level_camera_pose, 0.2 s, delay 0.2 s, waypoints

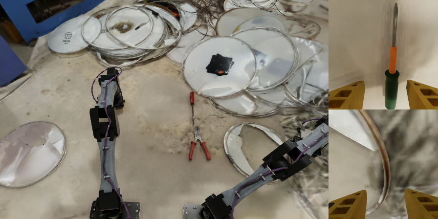R 617 875 356, -1 100 0, 96 1 -29, 42. L -254 928 677, -5 98 20, -27 -20 94, 45. Camera 945, 1 83 56, 100 -1 0
R654719339499600500596501471042 L437732419495598520473480594045

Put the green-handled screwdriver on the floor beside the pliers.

R654719339499600500596501472042 L439733423497597525472475593025
